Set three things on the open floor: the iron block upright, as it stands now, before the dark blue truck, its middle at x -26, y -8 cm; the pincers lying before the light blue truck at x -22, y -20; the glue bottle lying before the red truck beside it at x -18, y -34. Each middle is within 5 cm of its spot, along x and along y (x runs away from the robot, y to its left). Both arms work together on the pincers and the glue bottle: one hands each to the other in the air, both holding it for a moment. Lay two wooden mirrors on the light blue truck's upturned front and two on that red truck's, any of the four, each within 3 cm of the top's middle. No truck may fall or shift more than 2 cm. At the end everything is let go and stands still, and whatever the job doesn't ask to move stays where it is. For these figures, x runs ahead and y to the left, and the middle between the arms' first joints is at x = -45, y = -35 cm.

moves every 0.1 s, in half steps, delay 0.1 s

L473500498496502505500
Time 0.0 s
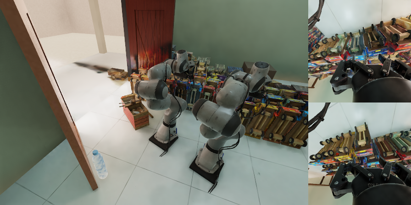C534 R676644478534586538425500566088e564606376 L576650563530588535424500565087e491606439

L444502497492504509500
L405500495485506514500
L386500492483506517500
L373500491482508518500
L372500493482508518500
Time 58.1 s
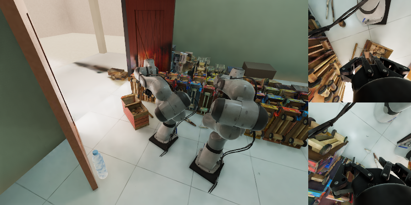C534 R636675486498600509401500484088e585598371 L488674531500600501436500423021e521619416

L593432567498492499490
L602438566498492499490
L603442564500492500490
L607452560500492500490
L612456557500492500490
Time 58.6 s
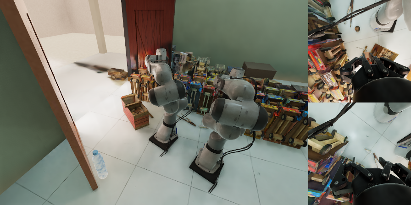C534 R636675486498600509401500484088e585598371 L513658548500600500442500418021e515604429

L618462553501492498490
L619466552501492498490
L621476546498492499490
L625480544498492499490
L629486540500492500490
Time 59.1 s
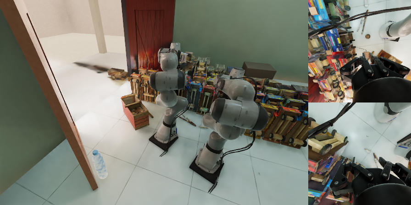C534 R636675486498600509401500484088e585598371 L544651560500600500449500414021e516591444

L628490536501492498490e539464559
L629494534500492500490e543466563
L626494537500492500490
L628494538500492500490
L628496536500492497490
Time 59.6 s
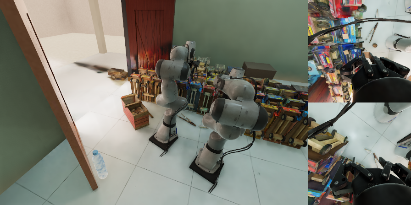C534 R636675486498600509401500484088e585598371 L577649570500600500455500411021e525582461

L622514533500494500490
L614528529500496500490
L580538521
L545538515
L513530506
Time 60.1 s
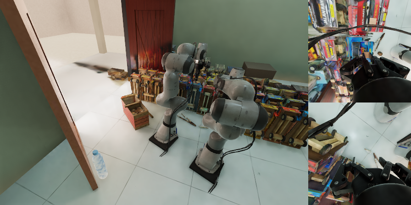C534 R636675486498600509401500484088e585598371 L603656576500600500459500409021e534578479

L507524501
L503514500
L502508501
L502502501501498498514
L502498501501498498511
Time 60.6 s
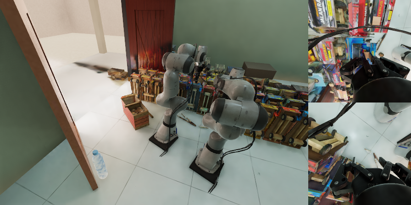C534 R636675486498600509401500484088e585598371 L604660577500600500459500409021e535578480

L503496500501500498511
L503496500
hold
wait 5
L496472499
L491442498500504500500
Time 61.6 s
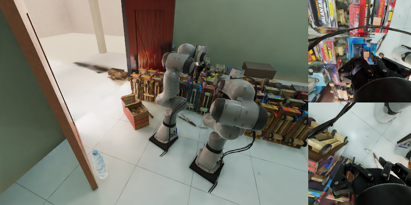C534 R636675486498600509401500484088e585598371 L605659577501600501459501409033e534578479

L445432487499522502500
L405448479499538502500
L373480473500546500500
L370496470500552500500
L369506469499552502500
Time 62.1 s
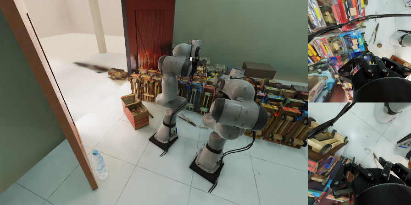C534 R636675486498600509401500484088e585598371 L585647573500600501434501425033e527580467

L369504472500552500500
L369500469500552500500
L369502469500552500500
L369504469499554502500
L370508468500554500500
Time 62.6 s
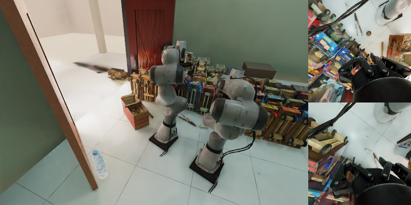C534 R636675486498600509401500484088e585598371 L551648565500600500406500465033e514588451

L372516462500554500500
L373522457500554500500
L378530451499554502500
L380536450500556500500
L385546444500556500500
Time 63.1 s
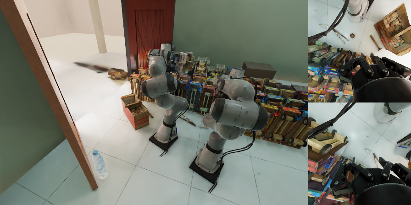C534 R636675486498600509401500484088e585598371 L518653554500600500401500516033e502601437

L389552442500554500500
L395558439502552501500
L396562437502552501500
L397566433500552500500e501594443
L398566434500550500500e513588451
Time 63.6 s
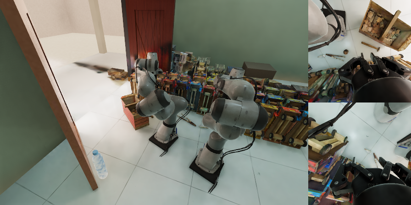C534 R636675486498600509401500484088e585598371 L491667539501600500422501563033e494624423

L403576441500546503500
L411588445502542501500
L435598463500530500500e539542470
L451596477500518500500e544508480
L471572488499508504500
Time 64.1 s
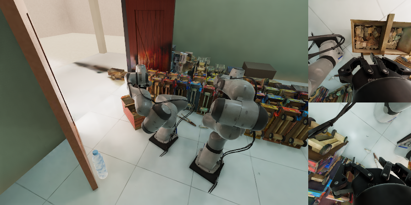C534 R636675486498600509401500484088e585598371 L470688526501600500449500586033e499642413

L482550493
L490522499e508492499
L494508500e504486501
L496500499
hold
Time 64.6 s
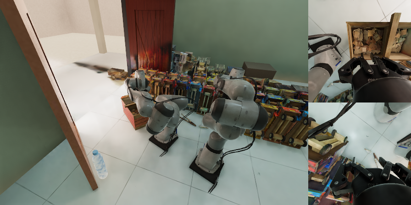C534 R636675486498600509401500484088e585598371 L467697525500600500451500587033e504640412

hold
hold
L500530497500502500500
L500558497
L498570499
L496560499e510484501
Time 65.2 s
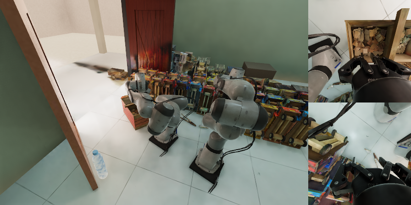C534 R636675486498600509401500484088e585598371 L467704524500600500452500588033e505640411

L494542500e507476504
L497532500
L499518502
L499512502
L499504502500500500467
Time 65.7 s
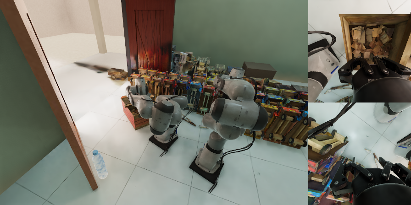C534 R636675486498600509401500484088e585598371 L467713524500600500452500588033e507638411

L499500502500500500467
L499500502500500500471
L499500502500500500480
L499500502500500500480
L499500502500500500480
hold
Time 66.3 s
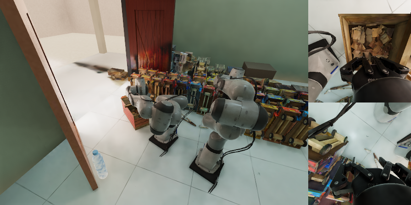C534 R636675486498600509401500484088e585598371 L467713524500600500452500588019e506638411

hold
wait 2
L500472500
L500440500
L504398501
L509378502
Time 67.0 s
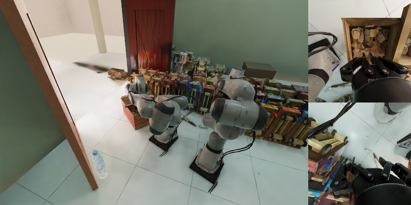C534 R636675486498600509401500484088e585598371 L467705525500600501452499588019e506638412

L541380522498496499490e493454518
L570394539498492499490e482444527
L592416555497490500490
L597422559497488500490
L598424560498488499490
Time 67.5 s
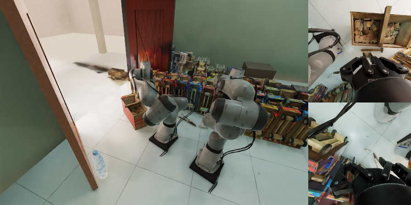C534 R636675486498600509401500484088e585598371 L484677535500600501446500584019e502626418

L600424559497488500490
L602428556499488502490
L606434554500486500490
L613442547500486500490
L618446541498488499490
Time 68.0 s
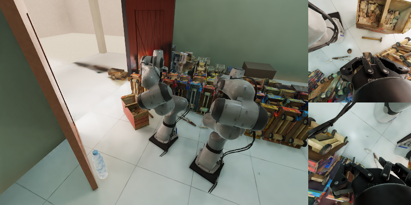C534 R636675486498600509401500484088e585598371 L508661548500600501437499578019e496611430

L625456533498488499490
L630464527498486499490
L632474518500486500490
L636480514500486500490
L636490504499486502490
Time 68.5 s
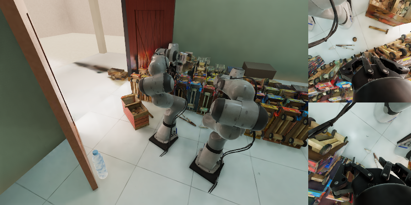C534 R636675486498600509401500484088e585598371 L540651555500600500428500569019e500598443

L638494499497488500490
L639498498500488500490
L638498499500488500490
L637500496500488500490
L637498496498488499490
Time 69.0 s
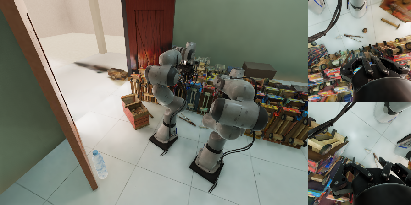C534 R636675486498600509401500484088e585598371 L575649554500600501421499561019e508588455

L637498496498486499490
L636498498497486500490
L639502501499488502490
L639504501500488500490
L631518510498490499490
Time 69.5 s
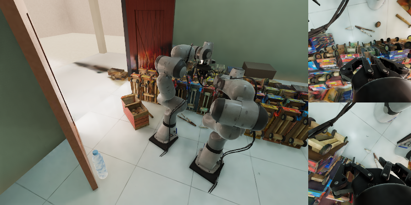C534 R636675486498600509401500484088e585598371 L610648553500600500414500551019e523580470

L622530520498492499490
L585542523
L555546516
L519534506
L507530501
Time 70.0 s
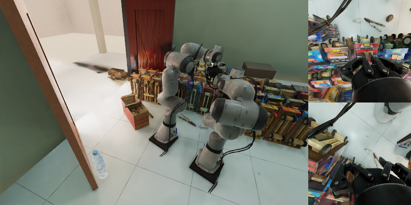C534 R636675486498600509401500484088e585598371 L633656557500600500412500547019e537578484

L502524501
L503516500
L503508500500500500514
L503504500499500502513
L502504501499500502513
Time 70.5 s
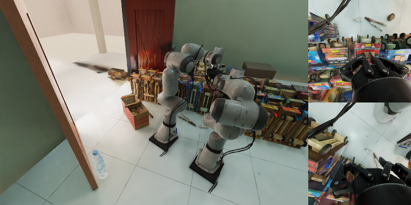C534 R636675486498600509401500484088e585598371 L633659557500600500412500547023e537578485

L502504501498500499506
L503506503
L502506501
hold
hold
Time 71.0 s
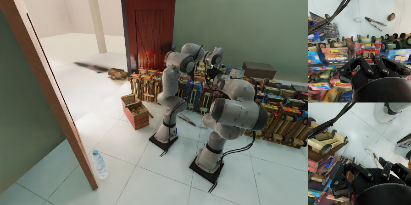C534 R636675486498600509401500484088e585598371 L633660557500600500412501547032e537578485

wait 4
L500478500
L500456500
L498428499500500503540
L497416497500500503540
L497420500499498502540
L497430500499498502540
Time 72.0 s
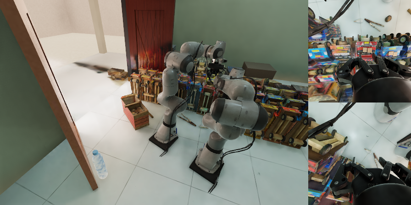C534 R636675486498600509401500484088e585598371 L634645557501600500412501547050e537578485

L497452500499500502532
L501468498500500500522
L500486500502500501512
L498496499
hold
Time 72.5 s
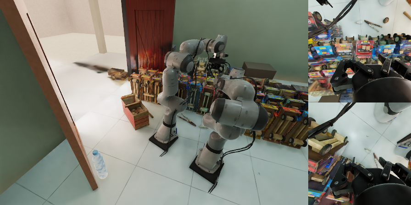C534 R636675486498600509401500484088e585598371 L634636557501600500412501547087e537578485

hold
hold
hold
hold
hold
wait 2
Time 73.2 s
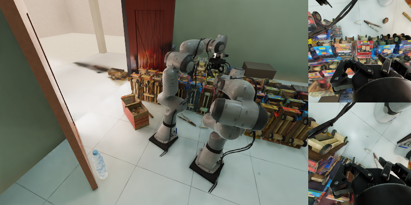C534 R636675486498600509401500484088e585598371 L633636557500600500411500546087e537578485

hold
hold
hold
hold
hold
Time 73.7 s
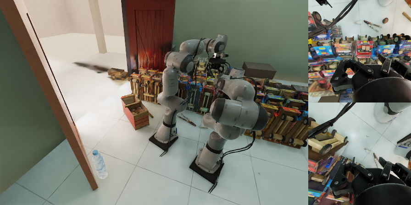C534 R636675486498600509401500484088e585598371 L633636557500600500411500546087e537578485

hold
hold
hold
hold
hold
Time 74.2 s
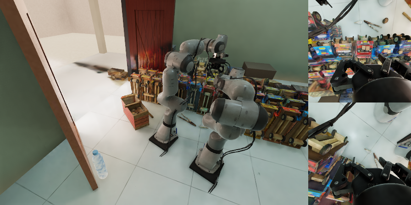C534 R636675486498600509401500484088e585598371 L633636557500600500411500546087e537578485

done
